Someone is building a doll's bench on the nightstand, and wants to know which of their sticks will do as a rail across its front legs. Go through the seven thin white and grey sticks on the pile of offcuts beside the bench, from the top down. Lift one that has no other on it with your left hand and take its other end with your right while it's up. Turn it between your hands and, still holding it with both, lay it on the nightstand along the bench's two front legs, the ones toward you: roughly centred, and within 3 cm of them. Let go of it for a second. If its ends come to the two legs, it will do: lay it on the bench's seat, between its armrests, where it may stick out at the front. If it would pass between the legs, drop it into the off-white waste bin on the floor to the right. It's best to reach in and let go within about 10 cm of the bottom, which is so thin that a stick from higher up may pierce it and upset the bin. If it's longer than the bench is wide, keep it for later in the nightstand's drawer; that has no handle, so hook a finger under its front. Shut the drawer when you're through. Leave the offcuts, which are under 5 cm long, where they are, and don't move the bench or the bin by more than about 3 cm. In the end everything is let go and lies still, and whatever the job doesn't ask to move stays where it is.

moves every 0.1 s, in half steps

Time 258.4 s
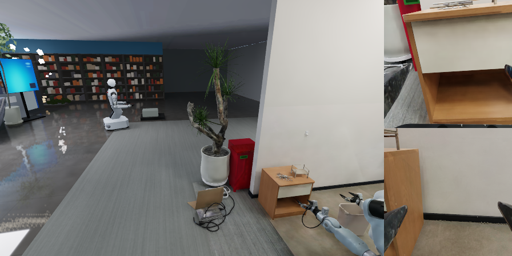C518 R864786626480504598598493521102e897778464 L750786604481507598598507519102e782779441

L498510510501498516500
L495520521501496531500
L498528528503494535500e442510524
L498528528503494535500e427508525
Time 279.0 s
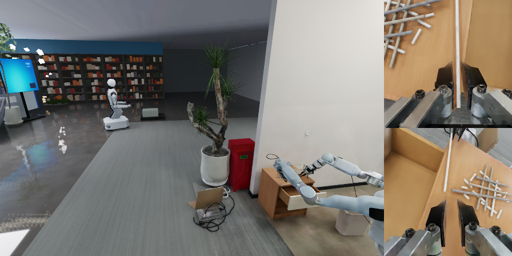C518 R768756651426567502461454580013e885724586 L730766642544584532533518407010e713720531

R500500498500498500500e503482505 L484506499493500494500
R498498498500496498500e503476507 L490504498492502490500e502452517
R503500503 L478508497490498492500
R502498500498496498505 L476508499489498494500
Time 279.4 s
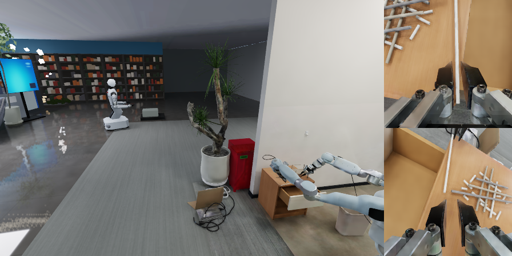C518 R768756651427568501459454579014e885722587 L729766641551582527532511406010e714712534

R499498496498496500505 L480508498491500494500
L478508497494498501500
L480510496495498503500
hold
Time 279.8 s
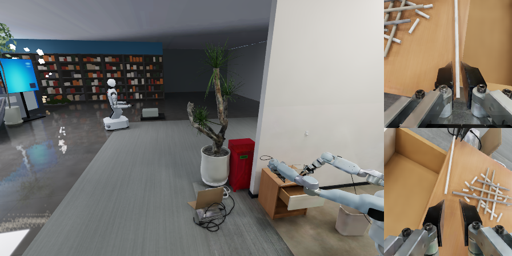C518 R768755650427568500458455579018e884721587 L727767641553581524533507406010e716706538

hold
hold
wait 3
L504510501502500502506
L504518499503500503506
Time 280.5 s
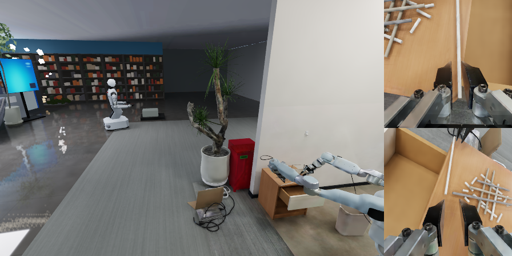C518 R768755650427568500458455579018e884721587 L727768642552582525533508406013e715706538

L505522497
L503518497
L502514498502500500500
L502516500e490494490
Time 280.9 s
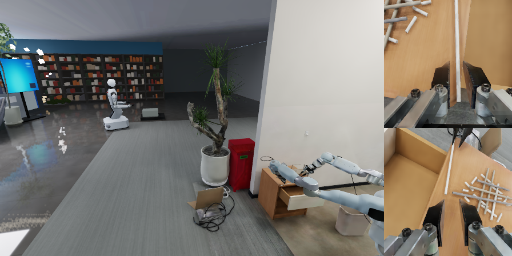C518 R768755650427568500458455579018e884721587 L728771642552581526532510406015e714707536

L500518498e492492492
L497514497
L500506500
hold
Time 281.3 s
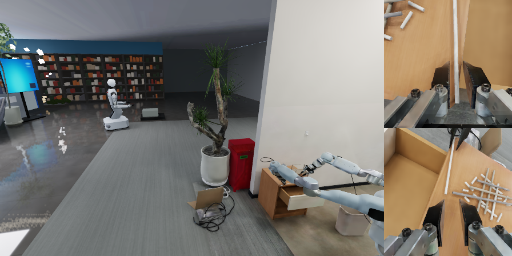C518 R768755650427568500458455579018e884721587 L728773641551582526532510406015e714706535

hold
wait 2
L498506500502500500496
L498510500
L500512500
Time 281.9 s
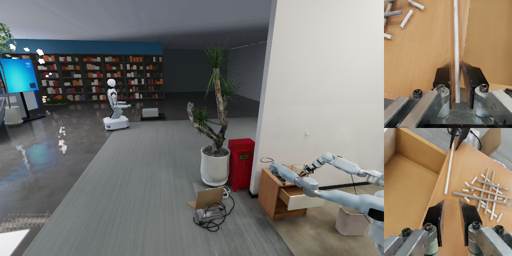C518 R768755650427568500458455579018e884721587 L728774641551582527532511406013e713706535

L500512500
L500512500
L500512502
L500512502500500500488
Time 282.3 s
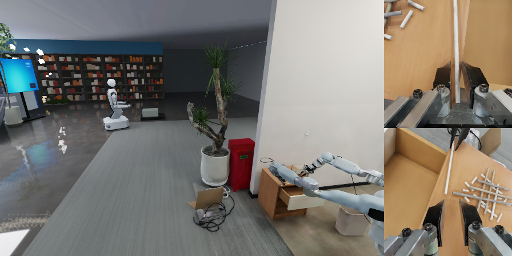C518 R768755650427568500458455579018e884721587 L728774641552581527532511406010e713706535

L500512500500498500488e500494502
L499512504500498502493e500492500
L496510507
L496510507
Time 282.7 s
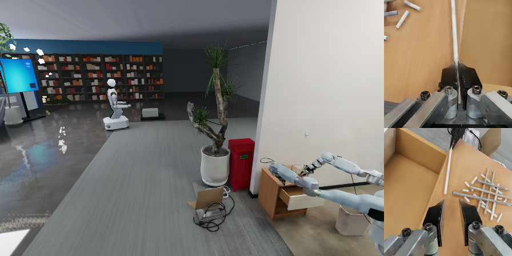C518 R768755650427568500458455579018e884721587 L728774640553581526532510406003e713705534

L496510507
L496510507
L496510507
L496498507
L496486507
L511462505517492508497
L529440498530488513498
